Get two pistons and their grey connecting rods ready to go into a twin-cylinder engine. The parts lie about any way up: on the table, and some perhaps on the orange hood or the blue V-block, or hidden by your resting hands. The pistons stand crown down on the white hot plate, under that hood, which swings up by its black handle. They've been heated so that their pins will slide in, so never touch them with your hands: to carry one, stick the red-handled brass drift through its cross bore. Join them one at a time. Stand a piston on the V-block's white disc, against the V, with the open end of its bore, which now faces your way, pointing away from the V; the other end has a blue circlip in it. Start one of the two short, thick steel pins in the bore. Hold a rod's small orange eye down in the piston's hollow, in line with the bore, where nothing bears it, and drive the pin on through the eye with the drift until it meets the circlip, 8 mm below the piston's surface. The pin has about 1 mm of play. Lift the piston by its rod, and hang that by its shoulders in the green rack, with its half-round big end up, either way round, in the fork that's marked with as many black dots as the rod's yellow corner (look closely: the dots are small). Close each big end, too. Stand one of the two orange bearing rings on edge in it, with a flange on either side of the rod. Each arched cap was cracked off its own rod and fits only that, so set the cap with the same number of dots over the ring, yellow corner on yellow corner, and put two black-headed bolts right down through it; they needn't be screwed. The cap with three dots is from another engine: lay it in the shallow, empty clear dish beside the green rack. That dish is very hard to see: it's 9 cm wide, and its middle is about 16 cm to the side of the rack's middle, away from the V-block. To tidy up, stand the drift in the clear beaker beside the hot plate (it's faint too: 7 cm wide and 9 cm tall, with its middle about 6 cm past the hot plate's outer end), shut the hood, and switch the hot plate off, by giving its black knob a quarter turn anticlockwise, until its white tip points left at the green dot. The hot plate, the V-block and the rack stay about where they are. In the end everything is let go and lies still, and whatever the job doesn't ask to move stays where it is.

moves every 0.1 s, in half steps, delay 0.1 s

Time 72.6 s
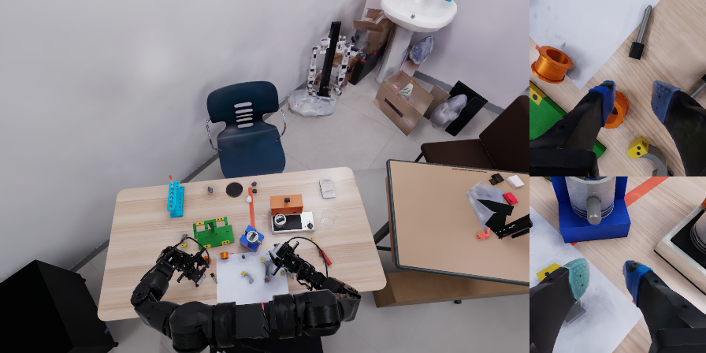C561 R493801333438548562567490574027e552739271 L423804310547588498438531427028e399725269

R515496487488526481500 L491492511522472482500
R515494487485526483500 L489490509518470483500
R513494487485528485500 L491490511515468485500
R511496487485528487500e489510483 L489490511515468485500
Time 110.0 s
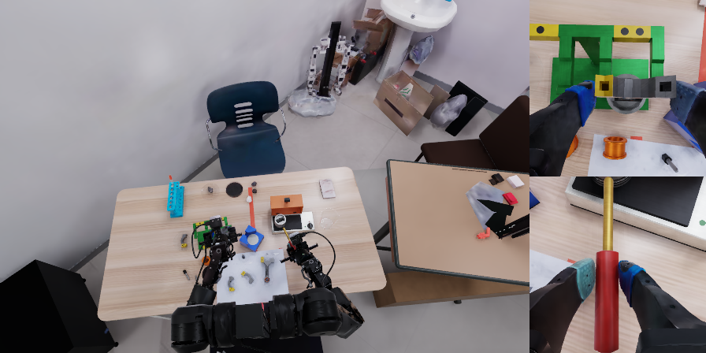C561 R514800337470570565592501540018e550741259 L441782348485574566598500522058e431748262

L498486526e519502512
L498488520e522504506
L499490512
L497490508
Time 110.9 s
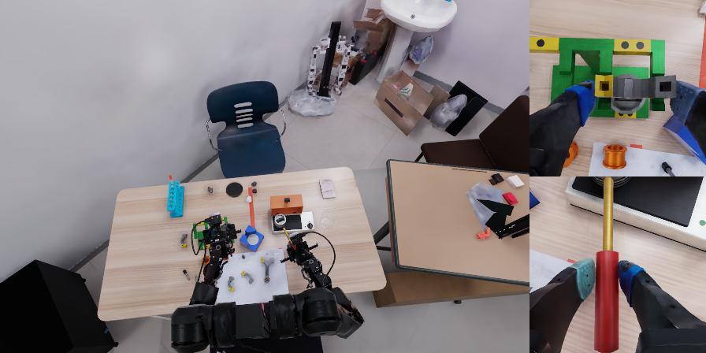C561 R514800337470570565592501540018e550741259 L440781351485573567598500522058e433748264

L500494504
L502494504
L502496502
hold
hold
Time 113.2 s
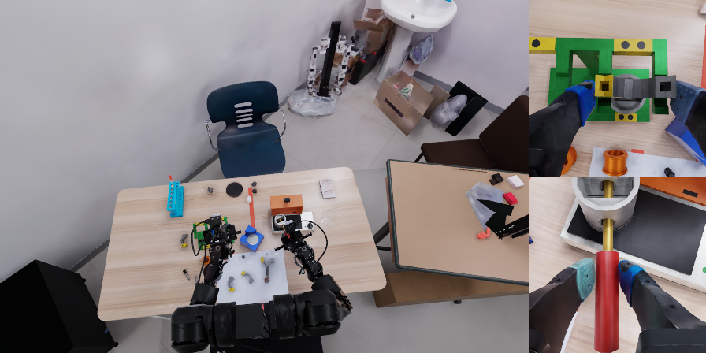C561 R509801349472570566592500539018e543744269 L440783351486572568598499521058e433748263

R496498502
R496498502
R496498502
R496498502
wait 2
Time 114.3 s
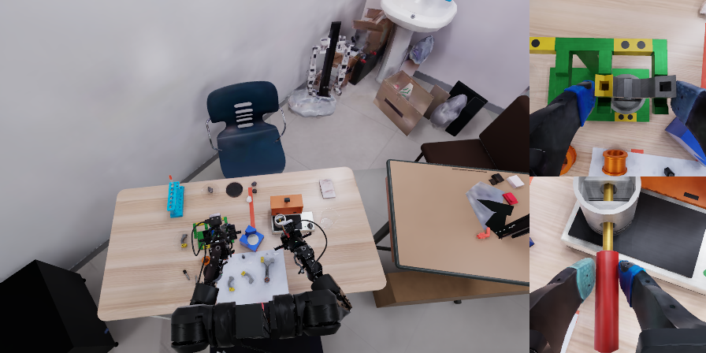C561 R509800350472570566592500539018e543744269 L440783351486572568598499521064e433748263

hold
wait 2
L502476476
L506452452
L507478440496502502500
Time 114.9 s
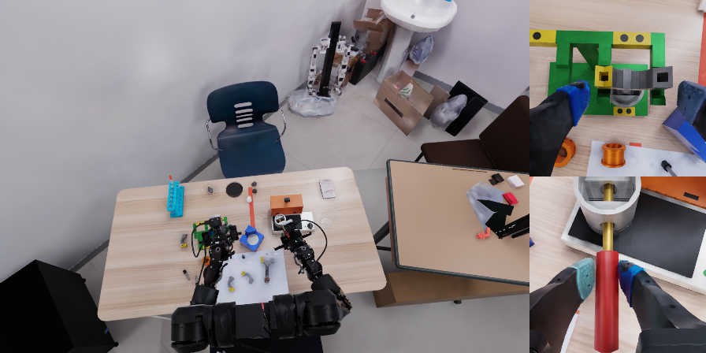C561 R509800350472570566592500539018e543744269 L440781348486572568598498522069e433749261

L509518439488504499500
L507538440484504499500e514504455
L503538448486502499500e516502457
L501546446486500499500
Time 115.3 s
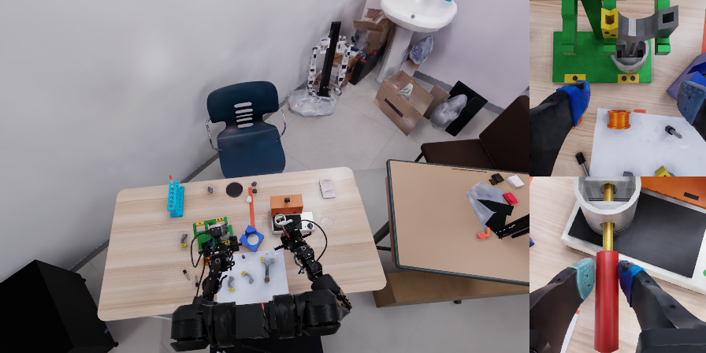C561 R509800350472570566592500539018e543744269 L442783337488577563598499520069e433749252

L499548448486502499500
L499534464490502499500
L497526470492502501500
L498526472492502501500
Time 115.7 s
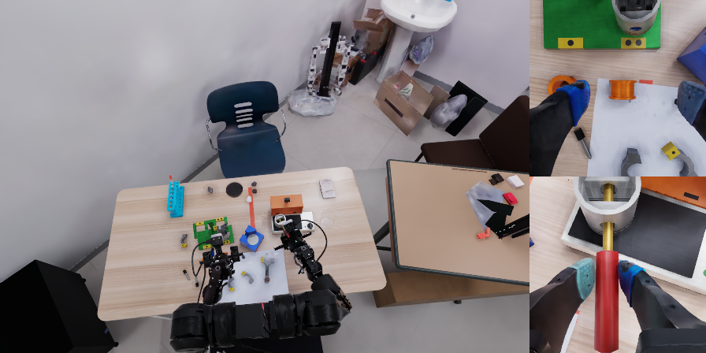C561 R509800350472570566592500539018e543744269 L443791328489582556598499519069e434749246

L498526472492502499500
L498520478494502499500
L496518480494502501500
L495514484
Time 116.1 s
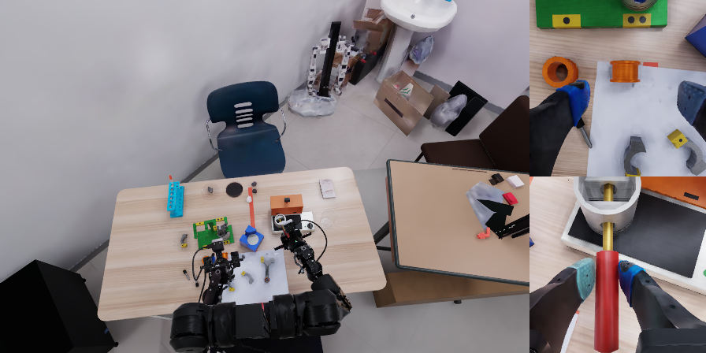C561 R509800350472570566592500539018e543744269 L443795323490585553598500519069e433748244

L497512488496502500500
L497512488
L495512488496500502500e507500493
L497512486e507500493
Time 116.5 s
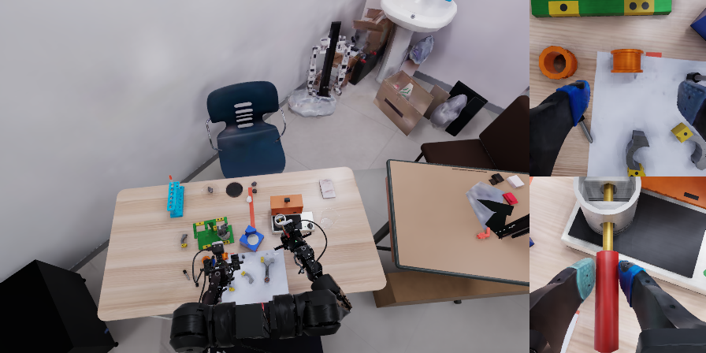C561 R509800350472570566592500539018e543744269 L443797321491586551598500518069e433748242

L499508492
L500504496
hold
hold
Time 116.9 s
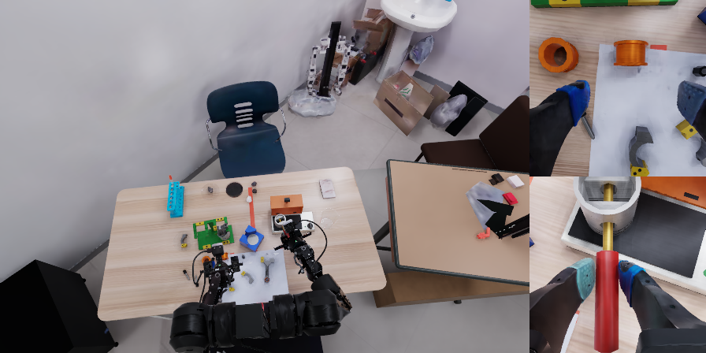C561 R509800350472570566592500539018e543744269 L443799319491586550598500518069e434748241

hold
R504496500 L501516508500500500483
R508492501 L502530518500500500483
R506484501 L500536520500500500491
R504476500 L498536522
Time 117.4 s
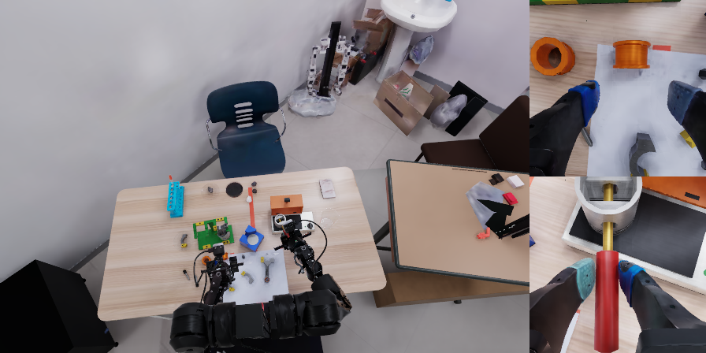C561 R509800349472571565592500540018e544744269 L443803321490586549598501518054e435748243

R501468484508496505490 L499530514
R499462470515488507490 L499518512
R497472447510478505490 L499510510
R492482433504472502490 L499506508e487500511
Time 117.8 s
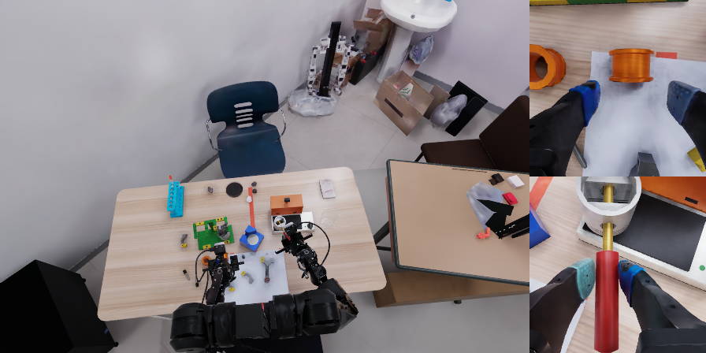C561 R508795344466568565589500546018e548742265 L443809323490587549598501518053e436749246

R494486459502482502490 L499502506e485500509
R490490471502480502490 L495498506
R483488468504470502490 L498498504
R474494472504464500490 L496498504
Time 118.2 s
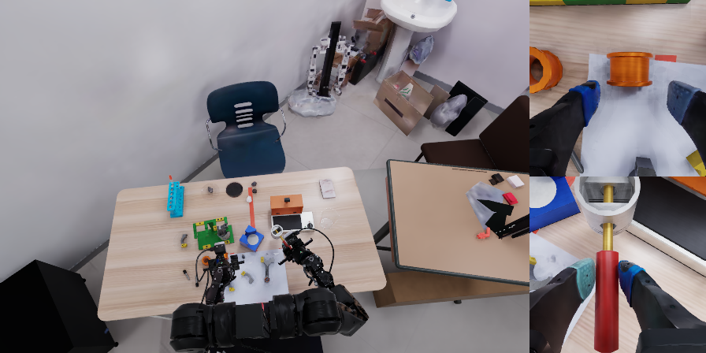C561 R507794335455567559580500560018e553739261 L443809323491587549598500519053e435749247

R466498479502464500490 L496498504
R452498500502466502490
R445500511502470502490
R459498512502482504490
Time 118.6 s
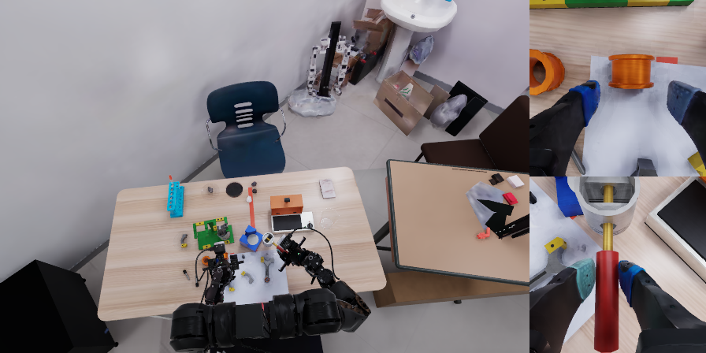C561 R499795331442568545561500579018e554738264 L442809324491586549598500518053e435749247

R463502509500488502490
R467504513500490500490
R465502513500490502490
R471500511502492502490
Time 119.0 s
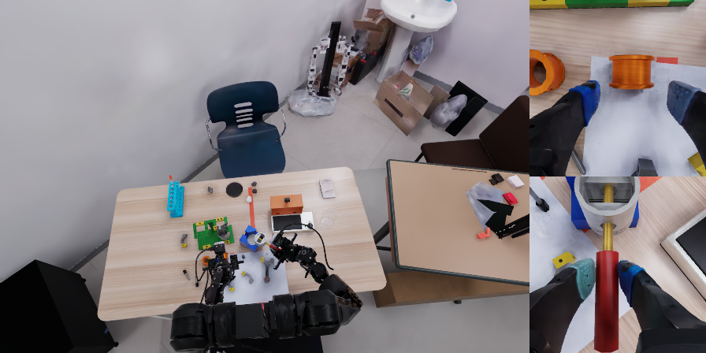C561 R492796333438569539553500585018e550740269 L442809324491586549598500518053e434749247

R483500509
R487502507500498500490
R487502509
R485502509500500500490
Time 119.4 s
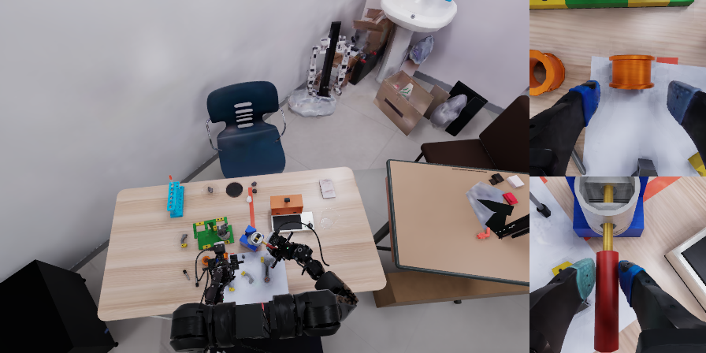C561 R489797334438569537551500586018e548741272 L442809324491586549598500518053e434749247

R487504509498500500490
R487504509e494498520
R487502511500500500490e496498518
R491498507
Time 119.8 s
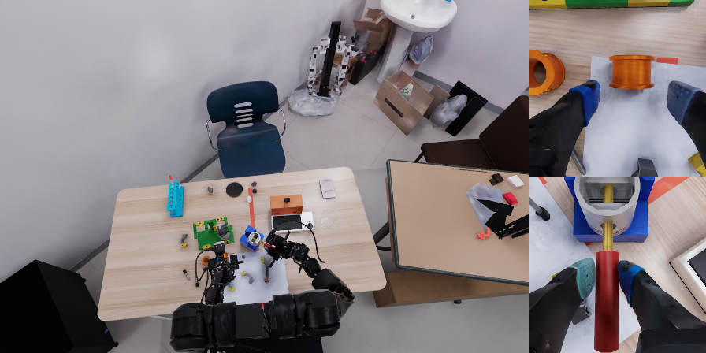C561 R487799335439571535550501587018e546742274 L442809324491586549598500518053e434749247

R497496506
R498496504
R498496504
R498496504
R497494506
R498494504
R498496502
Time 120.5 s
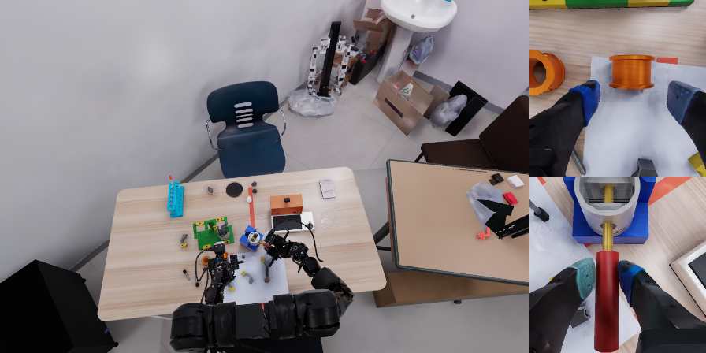C561 R486799335439571535550500587018e546742275 L442809324491586549598500518053e434749247

hold
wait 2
L500500500500500500460
L500500500500500498460
L502500500500500498461
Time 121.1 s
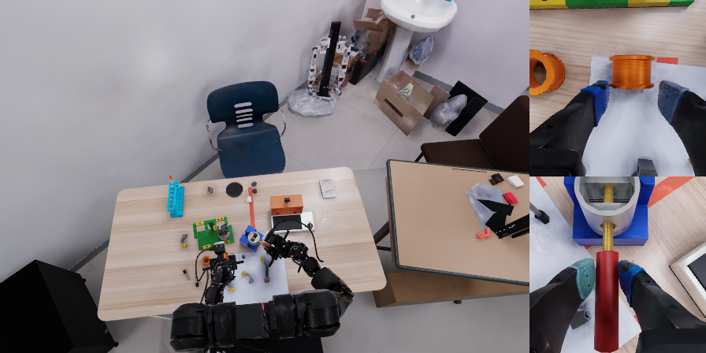C561 R486799335439571535550500587018e546742275 L442809324491586549598500518037e434749247

L500500500498500500465
L500500500498500500465
L500500500500500500465
R496500504 L500470496
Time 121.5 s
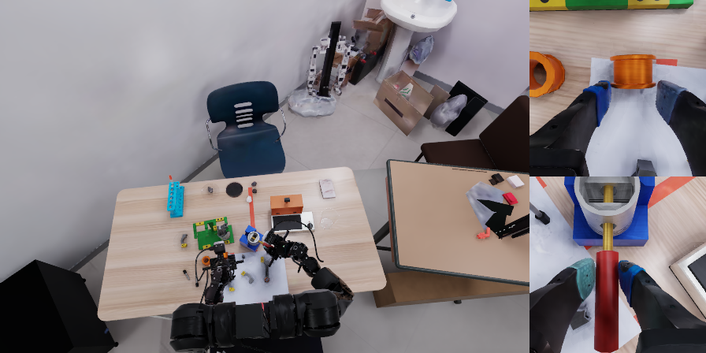C561 R486799335439571535550500587018e545742275 L442809324491586550598500518036e434749247

R489498507 L499442494
R491498509502500502490 L498446500
R495504506 L499446508
R498508502 L499438512
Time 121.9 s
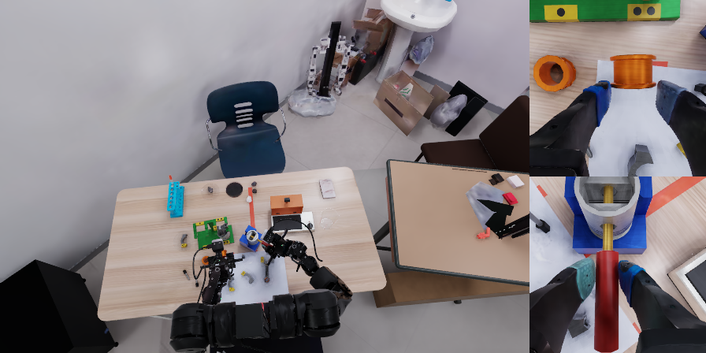C561 R485798337438569536550500587018e545742276 L442800324491587549598500519036e432748247

R496506504 L498424524504500498490
R496502504 L500442522506498499490e511504513
R498504502 L498442518e515504513
R500508502 L503434516500498496490
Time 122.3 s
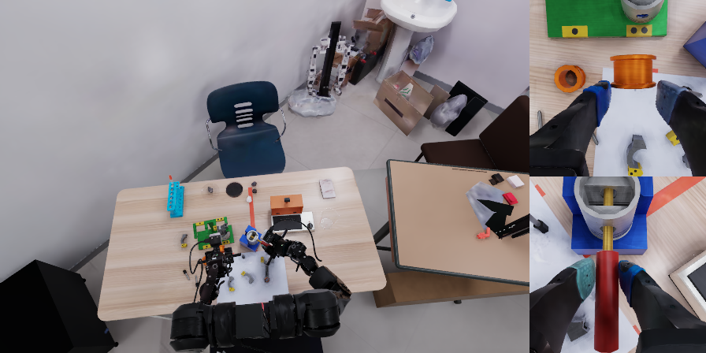C561 R484799337438569536550501586018e544742276 L442789326491587548598500519036e431748249

R500508500 L500420526504500496490
R500506500 L498446520506500499490
R500504500 L495454530504498496490
R500506500 L498450540501498494490
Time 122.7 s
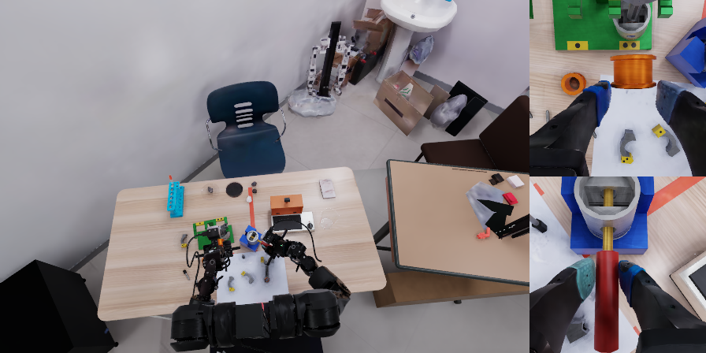C561 R484800337437569536550500586018e543742276 L442778329493587548598497519036e431749255

R500506500 L498450544505498494490
R500504500 L500476548503498492490
Re505494510 L499496552501498490490
Re505494510 L497498554503498492490
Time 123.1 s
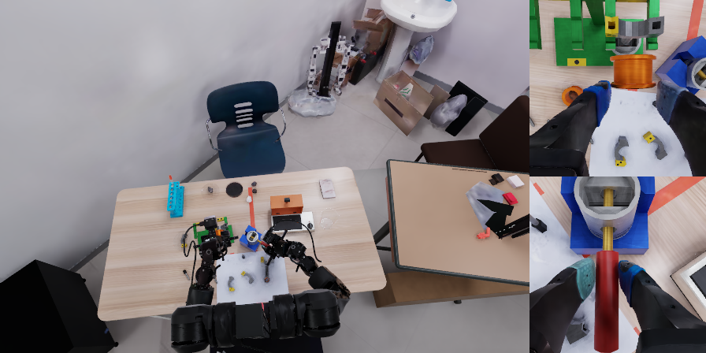C561 R483800337437569536551501586018e543742277 L442772338496587549598493520036e431748264

L498496546503498494490
R502504500 L499498532503498494490
R502504498 L500506518
L501516506e488496503
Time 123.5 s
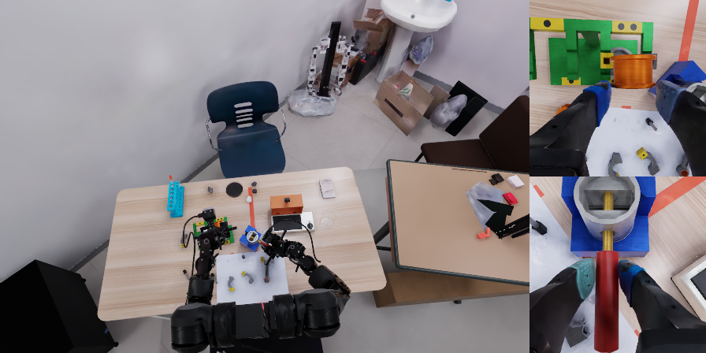C561 R483800337437569536550500586018e544742277 L441772346499586551597489521036e432747270

L504518502498500498490e486498501
L498518502
L502514504
L502514502
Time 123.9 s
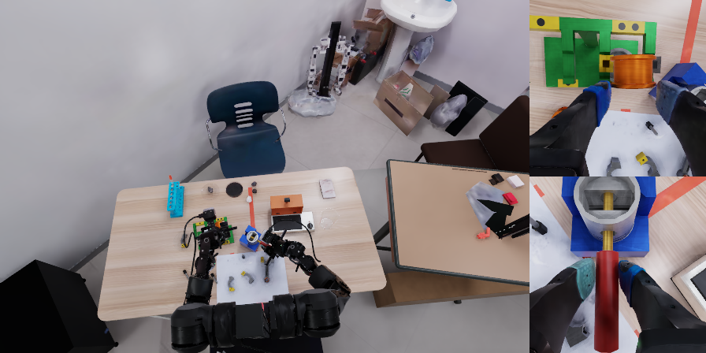C561 R483800337437569536550500587018e544742278 L441775346499586550597488522036e431747270

L504516500
L504512500
L506508499
L504504496
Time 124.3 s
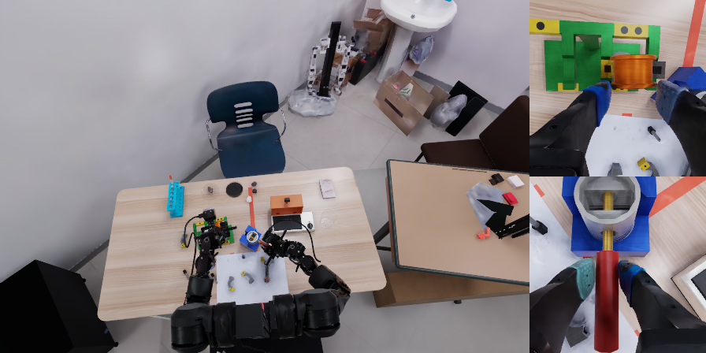C561 R483800337437569536550500587018e544742278 L440776347499586551597488522036e431747269

L504504496
L504504496
L504504496
L504504498
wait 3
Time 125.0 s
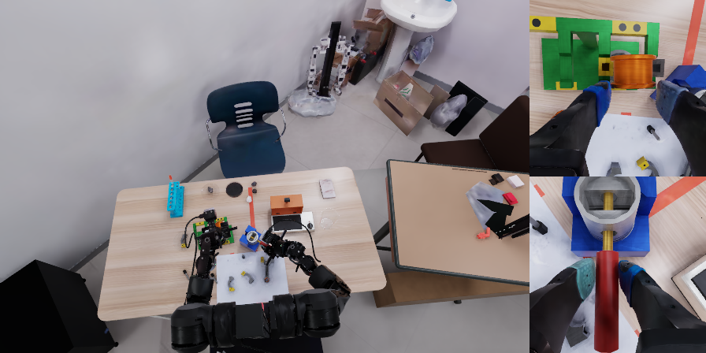C561 R483800337437569536550500587018e544742278 L441777347499586551597488522036e431747269

hold
L498498504500504500490
L495498510502508502490
L493498507502506502490
L492496505
L493496505
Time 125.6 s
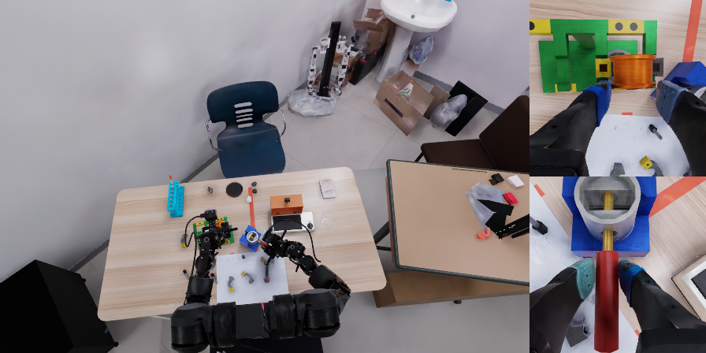C561 R483800337437569536550500587018e544742278 L441778347501587550598488518036e431747269

L493496505
L494496503
L494496503
L494496503
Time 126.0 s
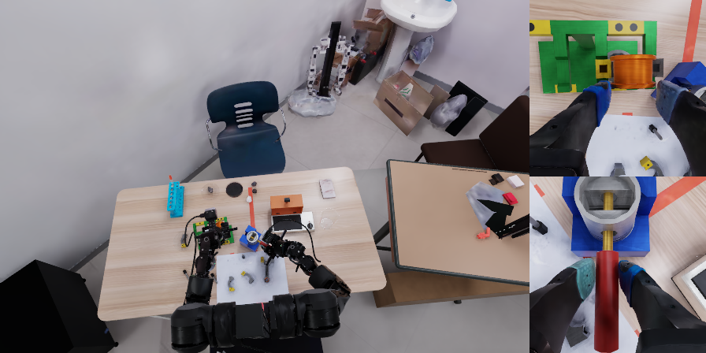C561 R483800337437569536550500587018e544742278 L441778347501587550598488517036e431746270

L496496502
hold
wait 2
R506502499500498498490 L504506498
R510504497500494498490 L508514497
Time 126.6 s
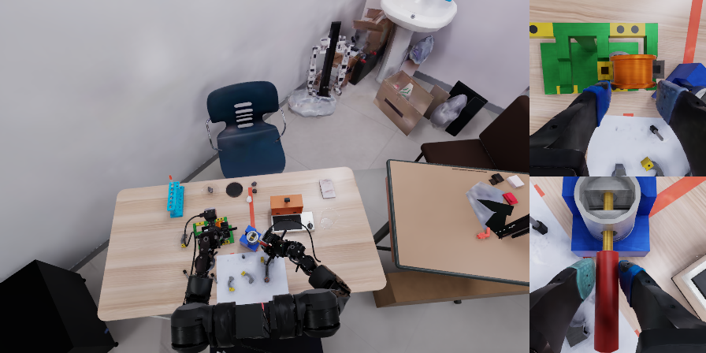C561 R483800337437569536550500587018e544742278 L441777348501586551598489517036e431746270

R521502492 L506512497
R527500486 L507510493
R534502481 L505508492
R532502477 L505508494
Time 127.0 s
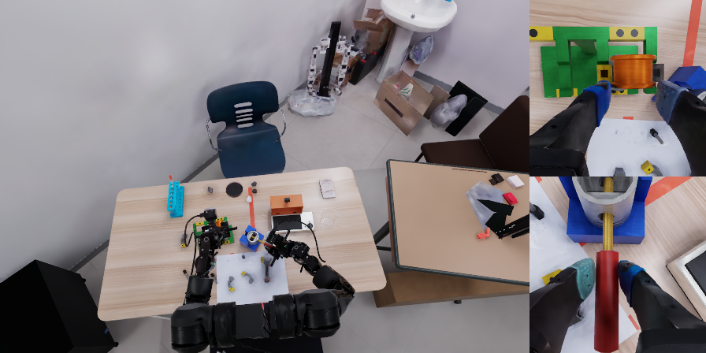C561 R488800336437570535548499588018e547740277 L441778348501585552598489517036e431746269

R536500477 L505506494
R540500475 L505506494e490498497
R551508488496502496490 L502506496e488498499
R556512501495504493490
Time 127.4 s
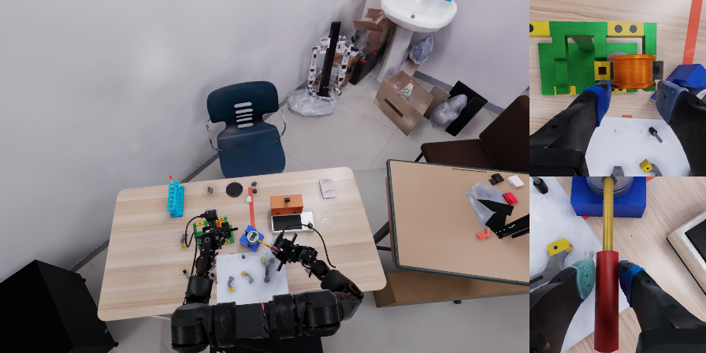C561 R495801331437570534548500588018e552738273 L441778348501586551598489518036e430746269

R545510508497504494490
R531520511497502494490
R519524512496502496490
R515526509e496498520
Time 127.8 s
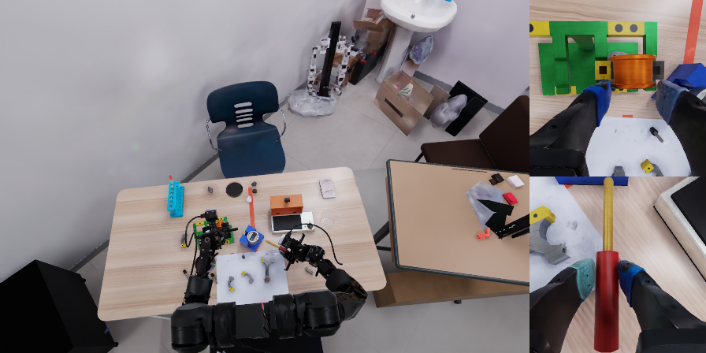C561 R504804332441573534550500587018e554736274 L441778348501586551598489517036e430746269

R508522503498500498490e496496520
R508514501
R504512502
R500514502
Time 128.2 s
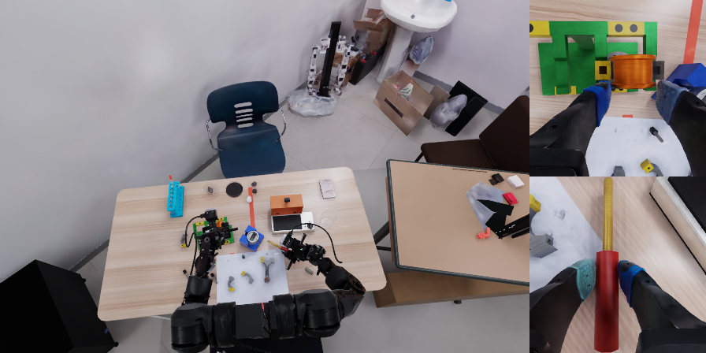C561 R505807333442574533550501587018e554736276 L441778348501586551598489517036e430746269

R498518498
R498516498
R498516498
R500512500
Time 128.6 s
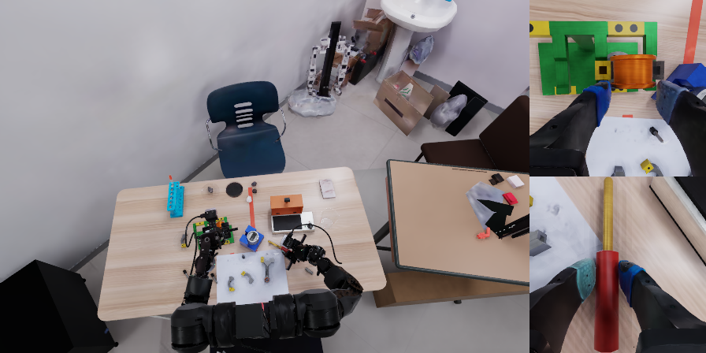C561 R506810333442574533550501587018e552737277 L441778348501586551598489517036e429746269

R498506498
hold
Re501496508
Re501496508
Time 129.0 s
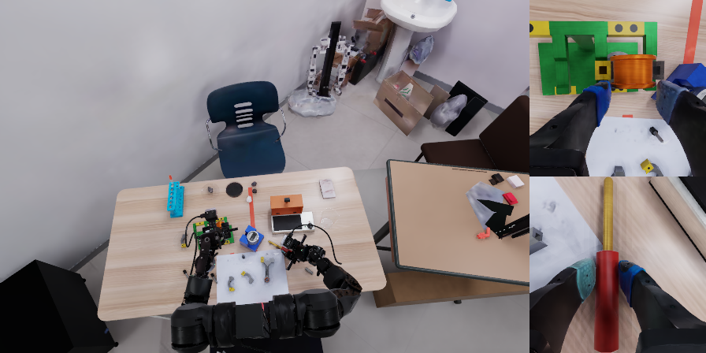C561 R505811333442574533550501587018e552737278 L441778348501586551598489517036e429746269

hold
hold
hold
R502502500498500498519 L500500500500500498514
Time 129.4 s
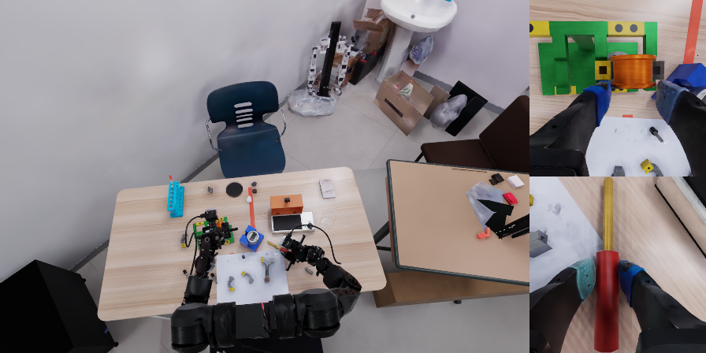C561 R505811333441574532549501587018e552737278 L441778348501586551598489517036e429746269

R500500500500500498519 L500500500500500498511
R498500500500500500515 L500500500500500500509
R500504496
hold
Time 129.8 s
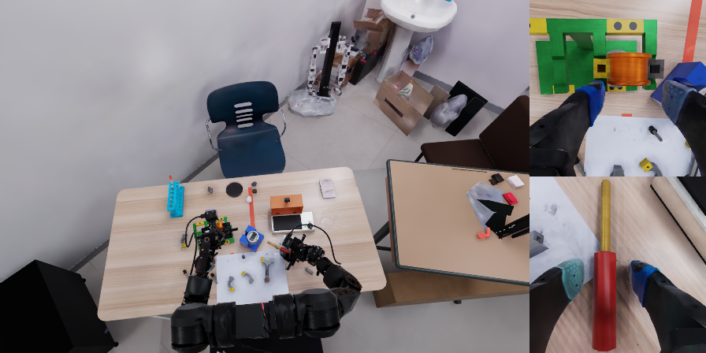C561 R505811333442574533550500587036e552737278 L442779347502586551598488517046e429746269

hold
hold
R517474491 L499468486
R533448485 L499440470
R547458472502504500500 L504468456498498500500
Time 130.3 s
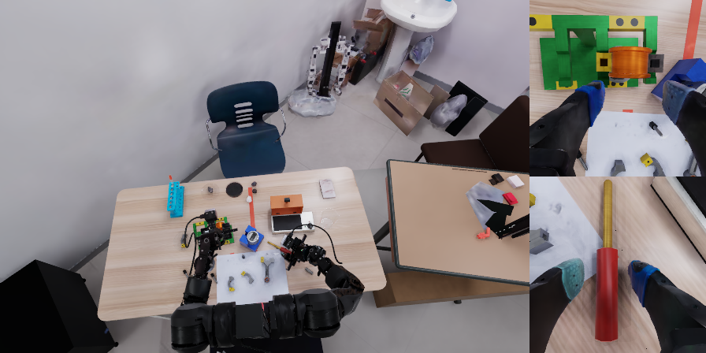C561 R507808332442575533550501587036e555735277 L441775345501587550598489517046e429746268

R542476461504506502500 L511512445494496501500
R542490454500506502500 L516536433488498501500
R546492458502506504500 L516536433488500499500
R548494458504508504500 L514538435490498501500
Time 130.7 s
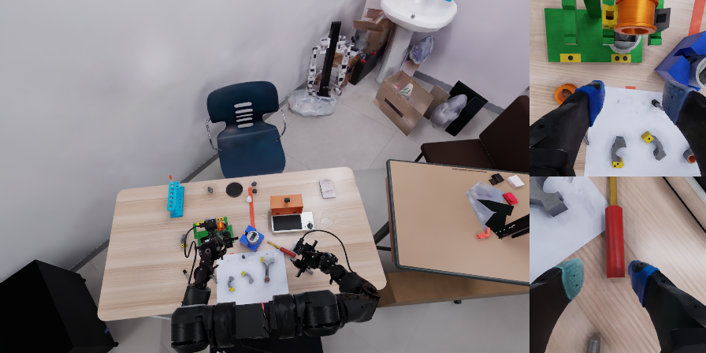C561 R516803325443574535553501585036e563728270 L442777335499589546597491521046e428747261

R550498452502508502500 L514540435490496501500e523508444
R548498454500508502500 L516538435490498499500e531506443
R548498456502508500500 L518538435490496497500
R548496456502508500500 L514538437490496501500
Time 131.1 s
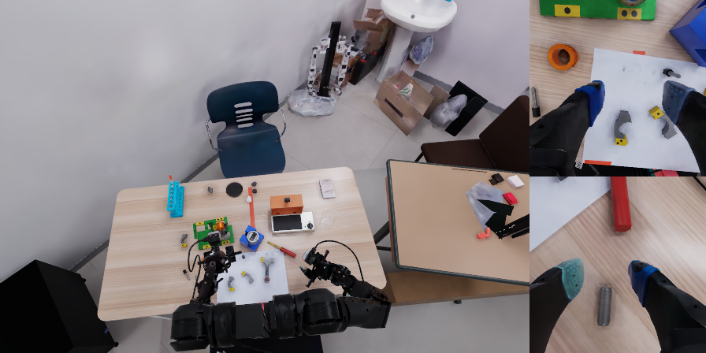C561 R526803316443572540558501582036e568722265 L444785321496592539597494523046e431748250

R531498471 L512524459492498499500
R526500478500504500500 L516524459492500497500e527498464
R530498477502506502500 L516528451492498499500e534496455
R537502469 L518536437488496499500
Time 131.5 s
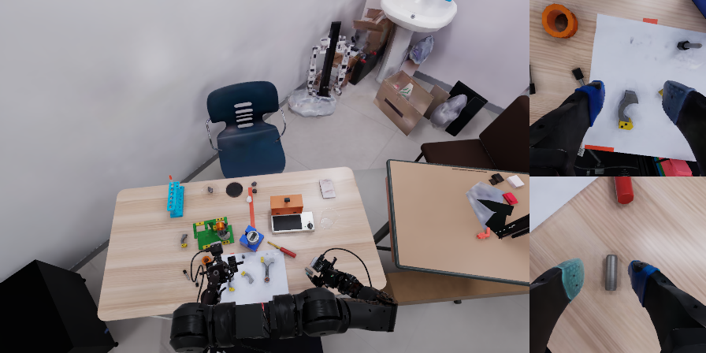C561 R532802309443571542561501580036e571718263 L446791312494594534597497525046e434748242

R530502479500504498500 L512524459494496499500
R519502488 L511520467496498498500
R513500491 L511520469496498498500
R513500493 L511520467494498499500
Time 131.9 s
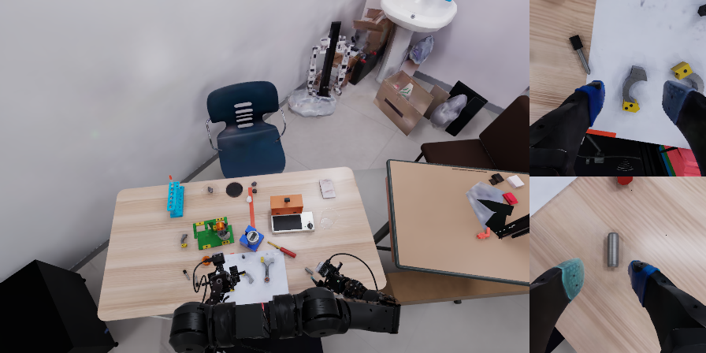C561 R536802306444571544562501578036e572715261 L447796303493595530596499527046e437746235

R510500495 L510516473494498499500e520494482
R510502495 L510514479e519496486
R508502497500502500500 L508512483496498498500
R508502497 L503510484
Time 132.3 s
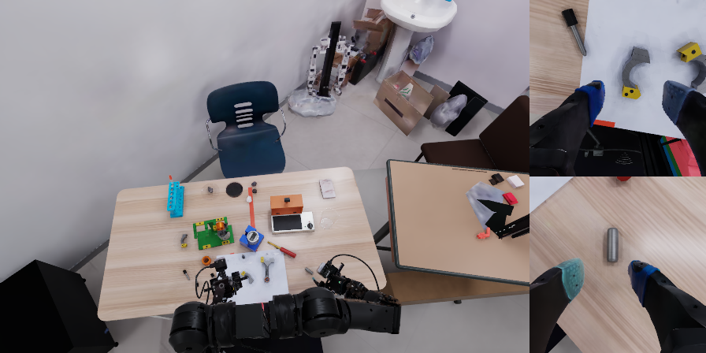C561 R537802305444570544563501578036e572715261 L449799298493596527596500528046e439745232

R506500497 L503508486
R507500495 L503510486496498500500
R507500495 L505510486
R506500497 L505506490
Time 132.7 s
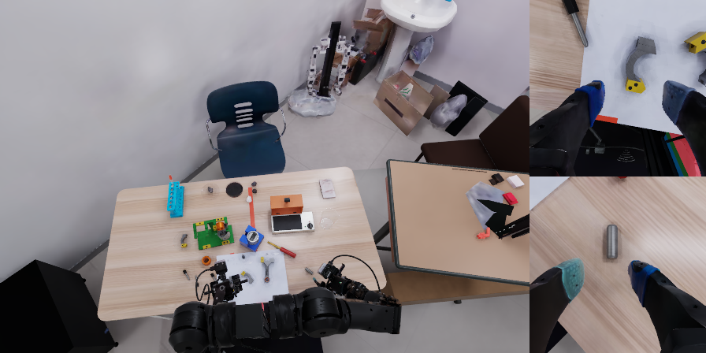C561 R538802305444570544563501578036e572715261 L449800296492596525596501528046e439744230

R506502499 L505504494
R504502498
L504500500
hold
